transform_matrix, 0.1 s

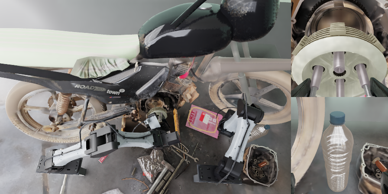R 306 -683 264, 4 -96 -28, -100 -5 2, 98. L 270 -88 414, 89 3 -45, 27 -83 49, 65. Camera -93 -13 1325, 48 0 -88, 5 -100 2
right matrix: 0.033 -0.999 0.038 0.306 -0.276 -0.046 -0.960 -0.683 0.961 0.021 -0.278 0.264; gripper: 0.098
left matrix: 0.357 0.268 0.895 0.270 0.557 -0.830 0.026 -0.088 0.750 0.489 -0.446 0.414; gripper: 0.065

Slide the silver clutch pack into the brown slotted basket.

right matrix: 0.032 -0.999 0.037 0.305 -0.276 -0.045 -0.960 -0.683 0.961 0.021 -0.277 0.264
left matrix: 0.398 0.295 0.869 0.298 0.549 -0.835 0.033 -0.081 0.735 0.464 -0.494 0.412; gripper: 0.025
